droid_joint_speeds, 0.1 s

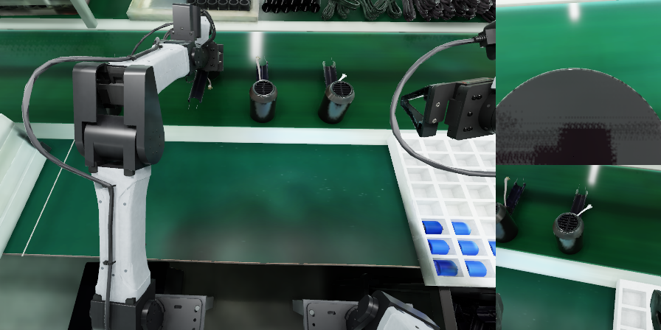R joints -26 67 68 -45 -30 -26, 322 -269 282, 77 17 -61, 21 -98 0, 98. L joints -4 143 115 -11 -1 -1, 660 155 67, 76 -5 -64, -6 -100 0, 75. Camera 55 5 571, 45 3 -89, 3 -100 -1

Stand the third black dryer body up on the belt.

[0.00, 0.00, 0.00, 0.00, 0.00, 0.00, 0.00, -0.02, 0.02, -0.01, 0.04, -0.03, 0.00, 0.33]
